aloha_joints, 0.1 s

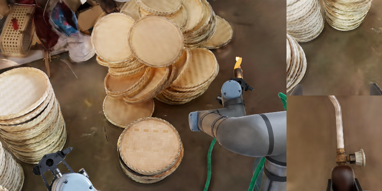R joints -121 -112 -118 -20 75 37, 403 -698 52, 14 -40 -91, -94 -34 0, 30. L joints -76 -53 -111 -76 83 12, 374 146 430, 50 0 -86, 1 -100 0, 88. Camera -93 210 1408, 47 -37 -80, -62 -79 0
[-1.329, -0.933, -1.939, -1.325, 1.455, 0.202, 1.00, -2.109, -1.948, -2.065, -0.356, 1.302, 0.638, 0.34]

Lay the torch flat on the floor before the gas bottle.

[-1.329, -0.933, -1.939, -1.325, 1.455, 0.202, 1.00, -2.069, -1.806, -2.049, -0.587, 1.229, 0.878, 0.00]
